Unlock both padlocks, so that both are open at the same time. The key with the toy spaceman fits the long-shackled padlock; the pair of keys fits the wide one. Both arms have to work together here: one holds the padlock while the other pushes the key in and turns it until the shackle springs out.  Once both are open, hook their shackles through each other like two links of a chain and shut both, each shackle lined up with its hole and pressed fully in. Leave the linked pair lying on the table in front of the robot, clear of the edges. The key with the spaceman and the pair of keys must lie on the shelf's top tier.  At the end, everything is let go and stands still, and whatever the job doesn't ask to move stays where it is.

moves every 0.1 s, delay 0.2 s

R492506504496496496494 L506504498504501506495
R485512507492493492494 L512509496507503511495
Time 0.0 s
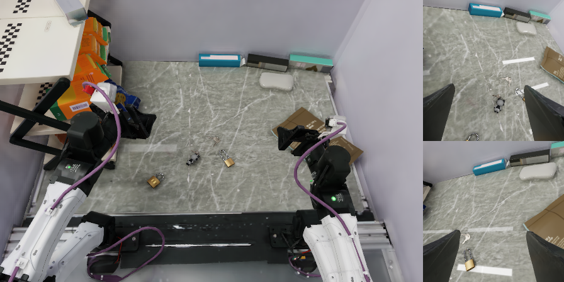C559 R565675371482508598594532514088 L453663372539516591587463469088

R472524514484486484485 L522517493515505522485
R462527519481481479488 L529519493522507530488
R459527522479479474481 L531516493528507535481
R459529523479478473488 L528509495532506536489
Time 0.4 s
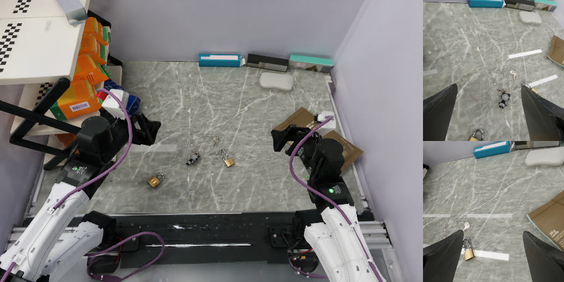C559 R558684374472526593594526521072 L460672370543520588590479461073

R460528522480478472486 L526505498535505536487
R461528522480477472493 L526505499536504536494
R462530520479477472485 L527507500535504536485
R462529520479476472489 L528507499535504536488
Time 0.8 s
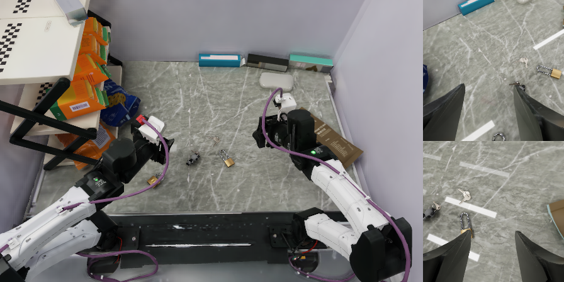C559 R542697381462558572591510540055 L472680365549514586583523449058

R463531518478476472481 L528503498536505534481
R464533516477475471488 L530500496536506533488
R465534513476475471480 L530498494536507532481
R467535511474475471488 L532496494535508530488
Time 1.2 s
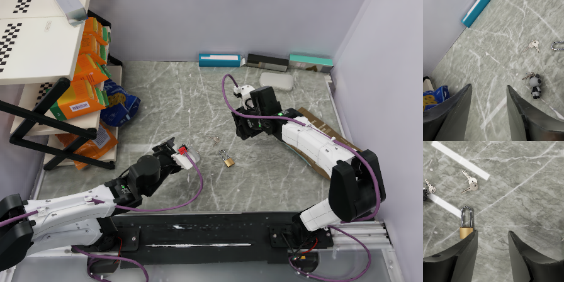C559 R527707389465582546579500561033 L483693363553515584557567452036

R473532506475476473486 L530495494532507527486
R480529502476478474494 L527494494530507524494
R491521495479482477495 L522490495525505518500
R496513492482485480500 L518487496521505513500
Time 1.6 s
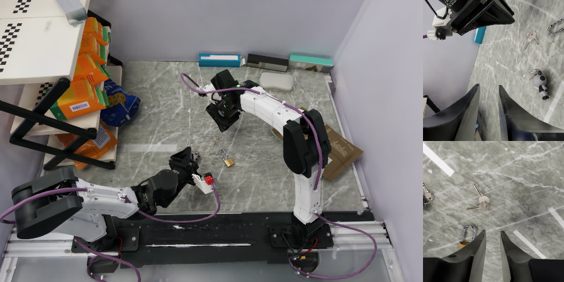C559 R513719397478596520563498578016 L492700361557514581523592468020

R505505487487490485500 L516487496518504510494
R509499486490493489500 L517489496516504509494
R512496485493496492500 L518491495514504508500
R509493490496497495500 L517491496513504506500
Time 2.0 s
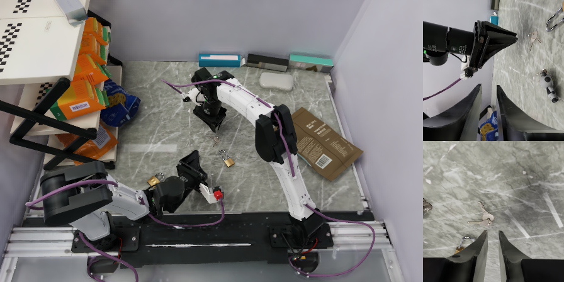C559 R509724398490599506553501585016 L496702360559512580504598482015

R507495493497498496500 L514485498510502501500
R506496494498498497500 L512482499507501498500
R505496495498498497500 L511480500505501495500
R505497496498499497500 L510481500504501494500
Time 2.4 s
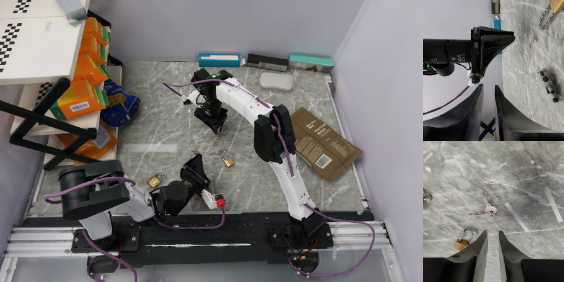C559 R510723397492600503552501585016 L498704359560513579493599489014

R504496497 L510482500503501494500
R502498498 L510482500503501494500
R502500498 L509485500502501494500
R501502498 L505489499502501496500
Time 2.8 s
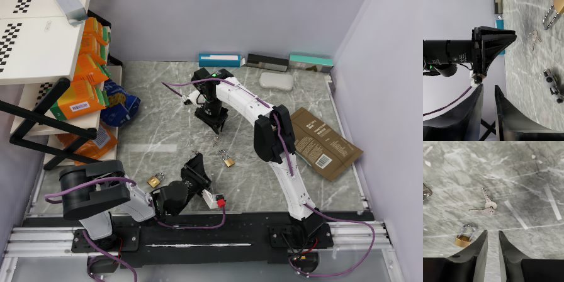C559 R511722396494600502552501586016 L500702359560511579494599491014

L502495499
L500498500
hold
hold
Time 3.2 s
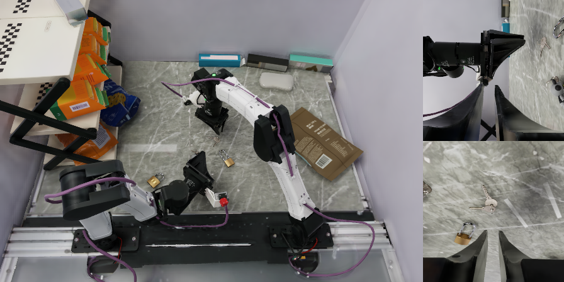C559 R512722396495600502551501586016 L501699359561507579497600493014

hold
R498508500
R496514500501502500500
R495518500
R495520501
R495517503501503501500
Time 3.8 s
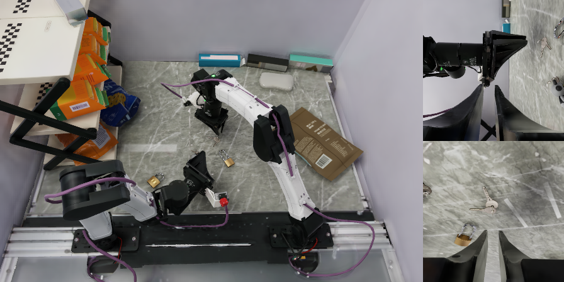C559 R511725395495600501551501586016 L501699359561507579498600493014

R497515504501503502500
R498513503501503501500
R498513502501503501500
R497512502501503501500
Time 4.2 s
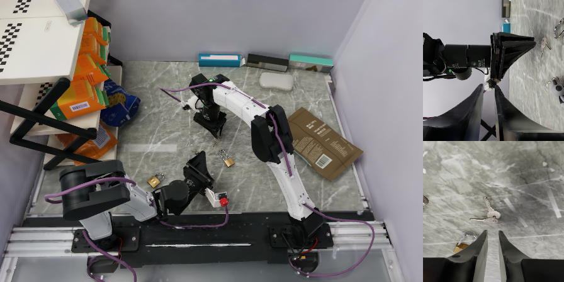C559 R511729395495600501551501586016 L501699359561507579498600493014

R498511503501503501500
R498509502
R499507502
R499505501
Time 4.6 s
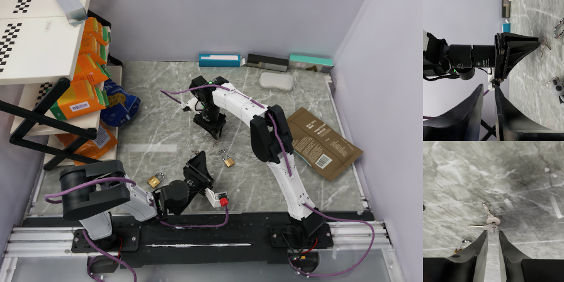C559 R510731395495600502552501586016 L501699359561507579498600493014

R500504501
R500504501
R500504501
R500503501
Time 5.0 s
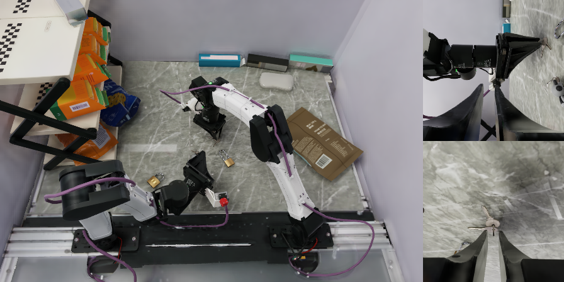C559 R510731395495600502552501585016 L501699359561507579498600493014

hold
hold
hold
hold
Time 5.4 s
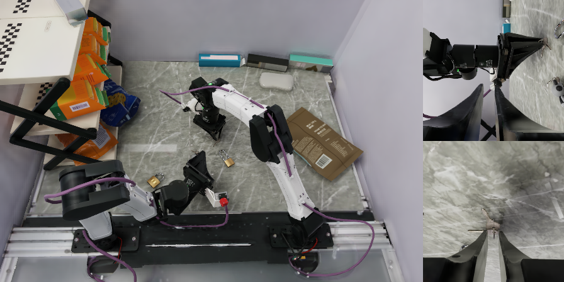C559 R510732395495600502553501585016 L501699359561507579498600493014

R500499499500500500484
R500499499500499500484
R500499499500499500491
hold
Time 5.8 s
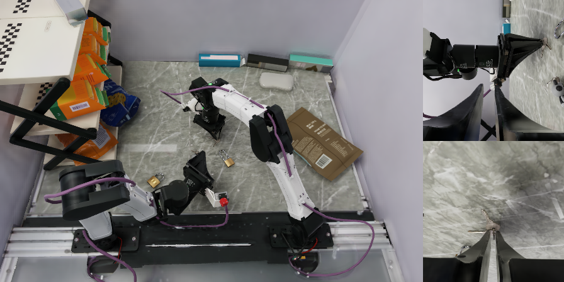C559 R510732396495600502553501585001 L501699359561507579498600493014

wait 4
R501489499
R502479499
R503463493498510500499
R503447489497520500499
R502445484495533501499
R502451477493542501499
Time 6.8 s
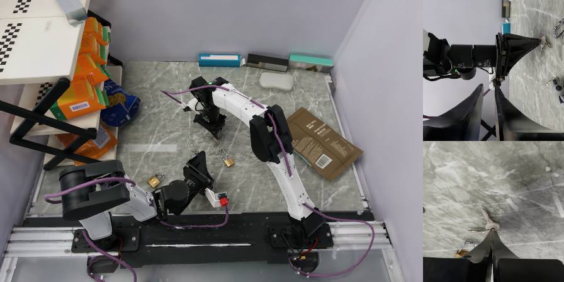C559 R510728394496600501557502582001 L501699359561507579497600493014

R504460471490548500499
R505461471490552500499
R503458474492554501499
R502456476493555502499
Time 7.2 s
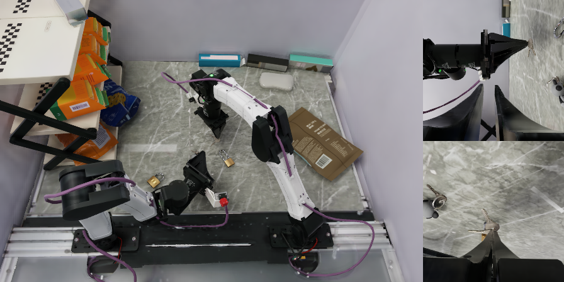C559 R510721388499600495584503555001 L501699359561507579497600493014

R502458474492555502499
R501461473491555502499
R500465473491555502499
R500466474491555502499
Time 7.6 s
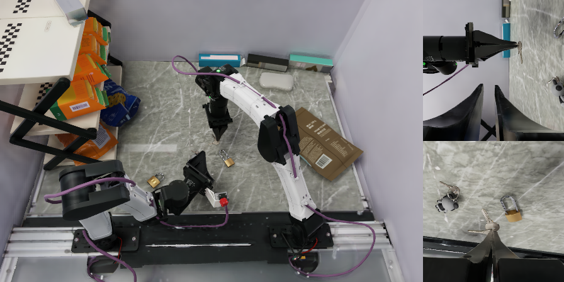C559 R511713382497600491600504509001 L501699359561507579497600493014

R499466476491554502499
R498465479492554502499
R497468483493549503499 L500499499
R497472485494544503499 L500497499
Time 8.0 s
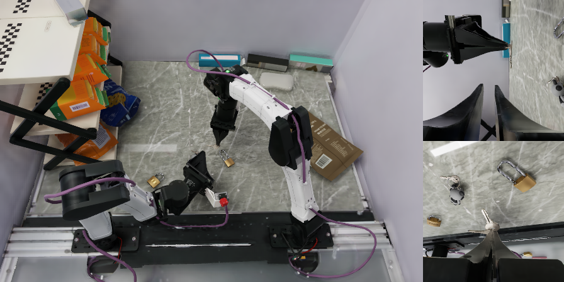C559 R512707374493599486592501462001 L501699359561507579497600493014

R496476490495534503499 L500495500
R496479495497527503499 L500495500
R496483499498518503499 L500497500
R498486499499512503499
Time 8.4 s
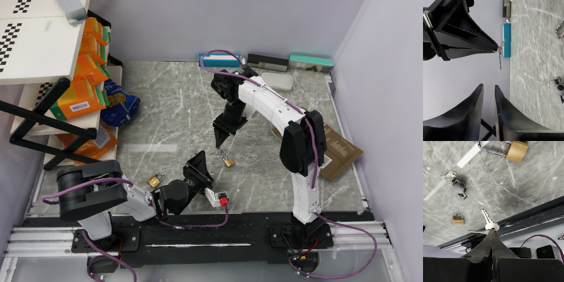C559 R512702370490598484574497433001 L501698358561507579498600493014

R499487500500508503499
R500487500500506503499
R500486500501504503499
R500486500501503504499
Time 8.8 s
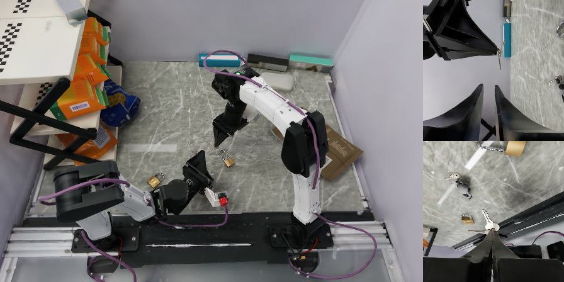C559 R511703370489598484569496428001 L501698358561507579497600493014

R500487500501503503499 L501499501
R500490500 L501498501
R500496500 L501498501
L502498500
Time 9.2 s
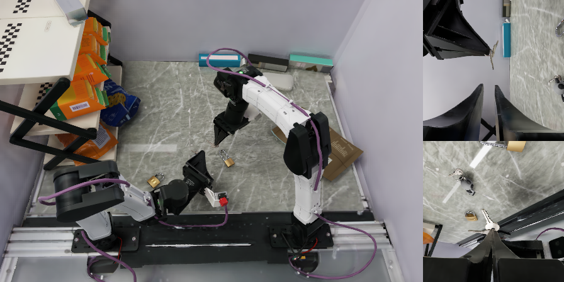C559 R511699370485598486567499425001 L501698358561508579497600493014

L502498500
L502498500
L501498501
L501498501
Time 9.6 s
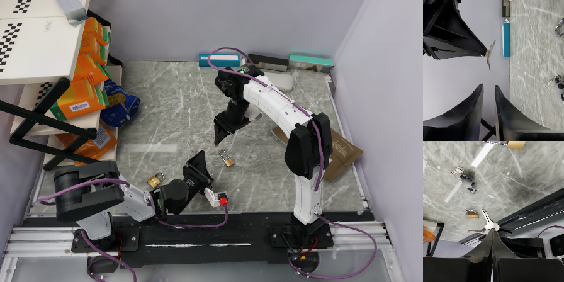C559 R511699370485598485566499425001 L501698358561508579497600493014

L501498501
R500502500 L502498500
R500502500 L502498500
R500502500 L501498500
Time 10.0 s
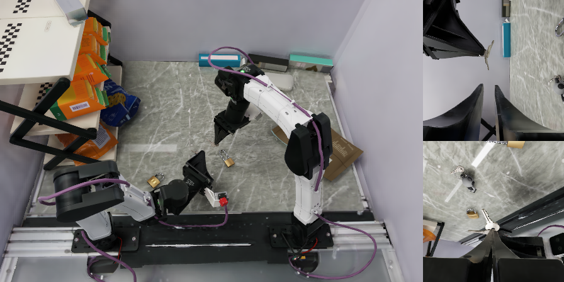C559 R511698370485598485566499425001 L501698358561508579497600493014

R500503500
R500503500
R500503500
R500502500
R500502500
R500502500
R500502500
R500502500 L506499505500499494500
L511498510501499488500
L514499513501499488500
L511501514500499491500
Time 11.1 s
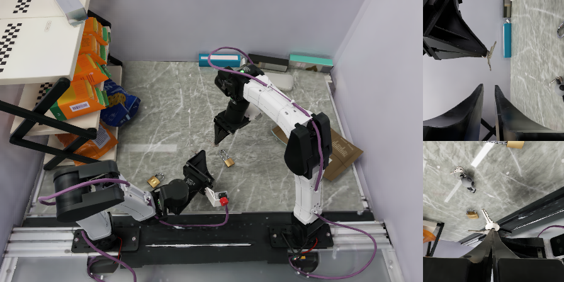C559 R511699370485598485566498425001 L502697359561505579500600494014

L509498513500500493500
L509496511500501495500
L509501508499502497500
L508506506
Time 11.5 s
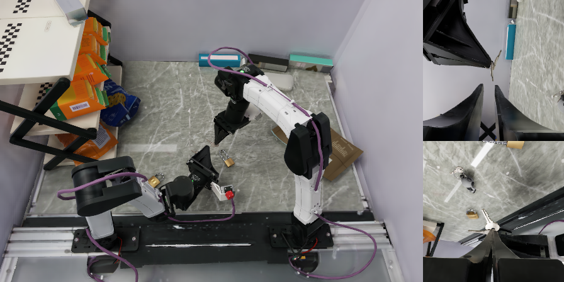C559 R511699370485598485566498425001 L505696364559500581507600495014

L508508506
L507509505
L507510505
L507510505498502501500
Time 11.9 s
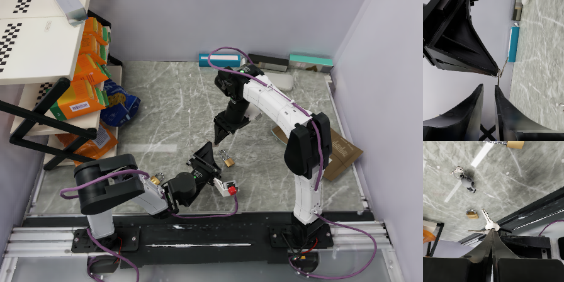C559 R511699370485598485566498425001 L507695366559498580509599496014

L507511505498502502500
L505511503498502502500
L503511501498502502500
L504511500498502502500
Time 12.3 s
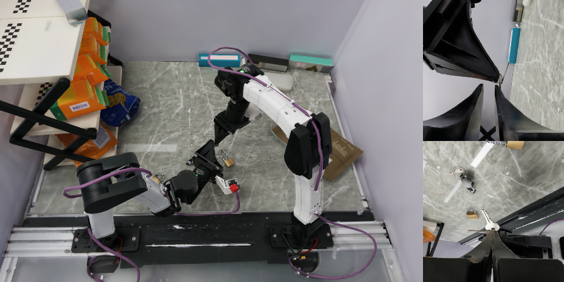C559 R511699370485598485566498425001 L507695367559498581510599496014

L504511500498502502500
L504511500498502502500
L503510500498502502500
L502508499498502501500
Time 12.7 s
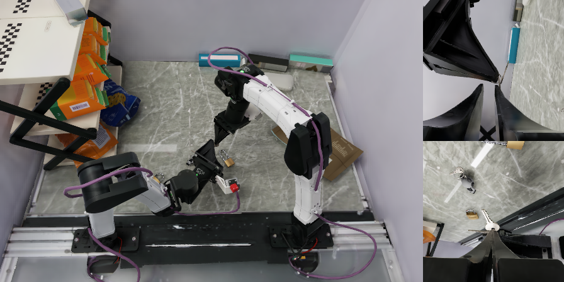C559 R511699370486598485566498425001 L508696367559498581509599496014

R498499499 L502507499
R498498499 L501506499
R498498499 L501506499
R498498499 L501506499
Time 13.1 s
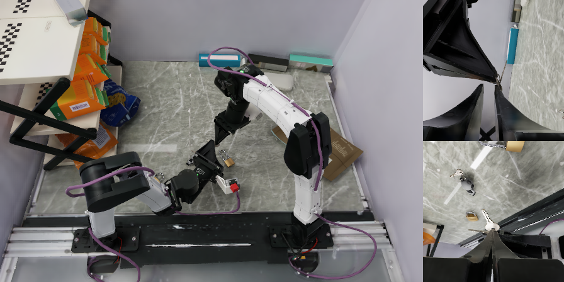C559 R512699370487598486566498425001 L508696368560498580510599495014

R498498499 L501505498
R498498499 L501505498
R498498499 L501505499
R498498499 L500505499
R498498499 L500505499
R498498499 L501505499
R498498499 L500505499
R498498499 L500505499
R498498499 L500504499
R498499499 L500504499
R498499499 L499504500
R498498499 L499504500
R497499499499494502499 L499504500
R496499499499489502499 L500504499
R495498499498484502499 L499504499
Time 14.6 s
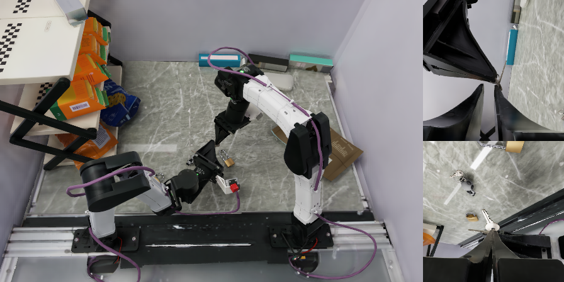C559 R512699370487598485567498425001 L508696368560499580510599494013

R495496500498481502499 L499502500
R496495500499480503499
R496494499499480503499
R496494498499479502499
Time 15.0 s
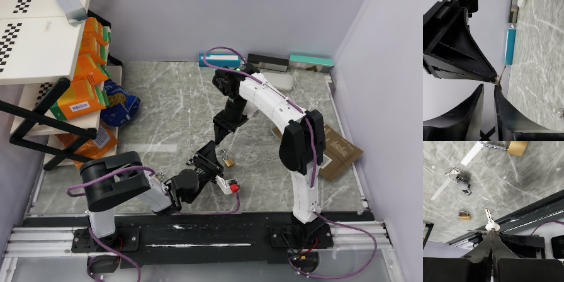C559 R511701371489597481577496436001 L508697368560500580508599494013

R496494497499479502499
R496494494499478502499
R498494491498478501499
R498496489499478502499
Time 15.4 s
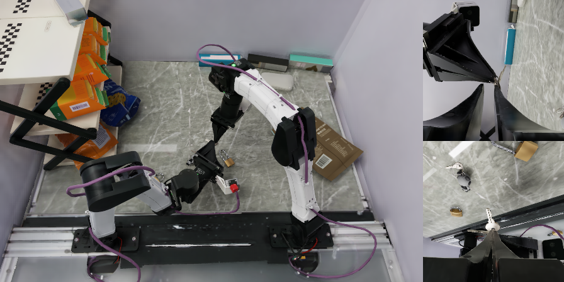C559 R510701373489597479587499450001 L508698368560500580508599494013

R499496488499484501499
R501496488498489500499
R501495488497493499499
R501495488497495498499 L498499500
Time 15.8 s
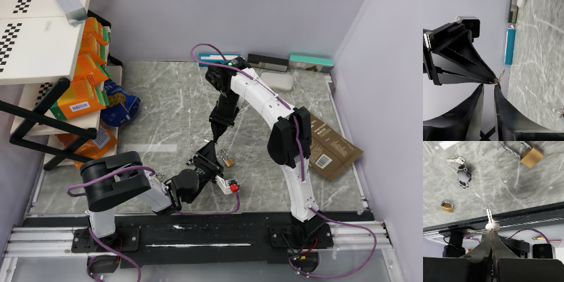C559 R509701374489597479593502463001 L508698368561500579508599493013

R500495488497496498499 L498499500
R500495488497496498499 L498499500
R501495488497497498499
R503496488496498497499
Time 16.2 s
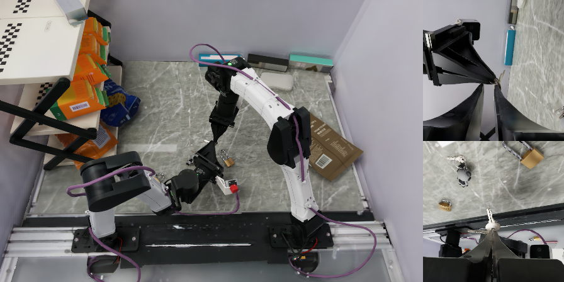C559 R509701374489597480594503465001 L508697368561500579508599494013

R504496488496499497499
R505496489496500497499
R505497489496500497499
R505497489495500497499
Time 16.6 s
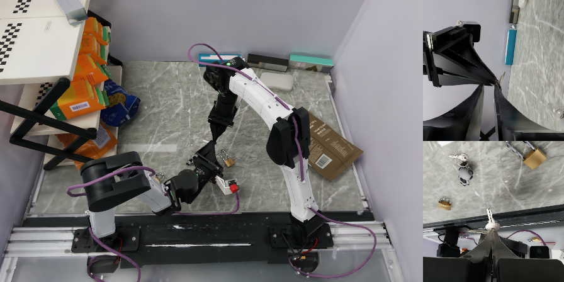C559 R508701373489597480594504467001 L508697367561499580509599494013

R505497489495500497499
R507496488495506496499
R508496487495512495499
R510495486495518494499
R511494485495521494499
R511490487497523495499 L500497503
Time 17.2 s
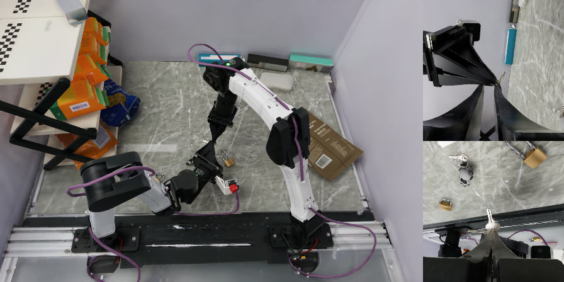C559 R508702373490597479593501462001 L508698367561501579508599493013

R510487489498524497499 L500495504
R510487489498525497499 L499495505
R510487490499524498499 L499495506
R509487491499524498499 L497496507
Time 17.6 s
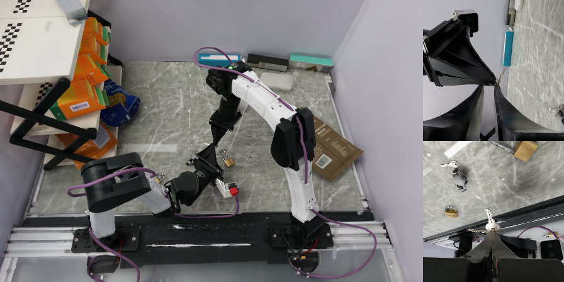C559 R510702371491597479583496445001 L509698365563501578508599493013

R508488491500524499499 L496497508501497500500
R505489493500518500499 L494498509501496501500
R503490495501512501499 L494500509500495501500
R500491497501506503499 L492500510500494502500
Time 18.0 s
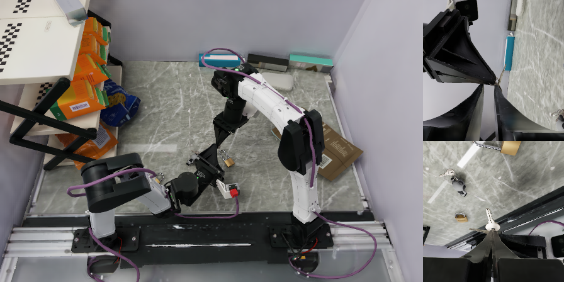C559 R513700369492598481570492429001 L511697364565499576509599493013

R500492497501504503499 L492502510500494502500
R500492497501503503499 L492502510500494502500
R500492497501502503499 L492502510500494502500
R500492497501502504499 L493502510500495502500
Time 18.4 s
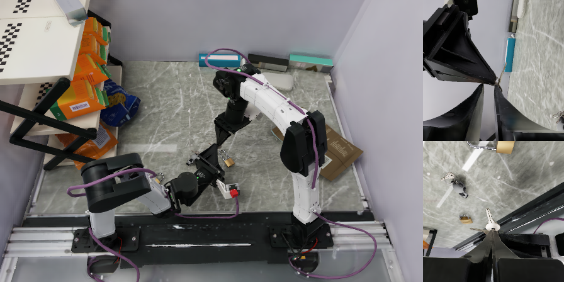C559 R513700369492598481567491426001 L511697364565498576510599494013

R500492497501501504499 L493502510500495502500
R499492498502502505499 L490502507500494502500
R498491499503502506499 L487502504500494502500
R497491501504502507499 L485503501500494502500
R496490503505502508499 L483502498500494502500
R494490508507502509499 L487499499500496502500
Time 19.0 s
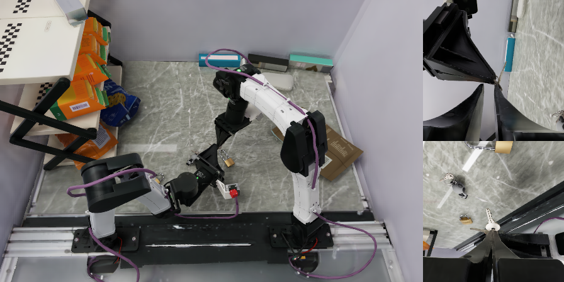C559 R514700367493597478566489426001 L509698364564499577509599493013

R492490512509503510499 L489496498501496501500
R496496519512503508499 L492487497502497497500
R500504526513504504499 L493478497504497493500
R503510530514504502499 L493475496505497492500
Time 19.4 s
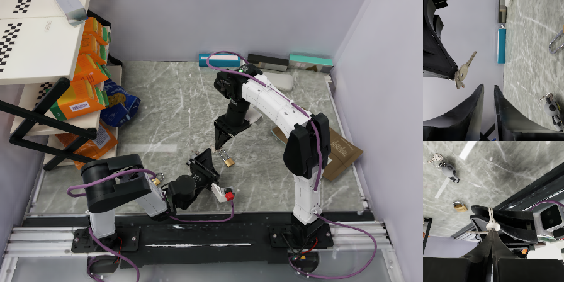C559 R511695362484595474567491427001 L506704363563508578501599490013

R503511532515503501499 L492472496505497491500
R503511533515504500499 L493470496505497490500
R503510534516503501499 L494467499506496489500
R501509532516503501499 L496466501506496489500
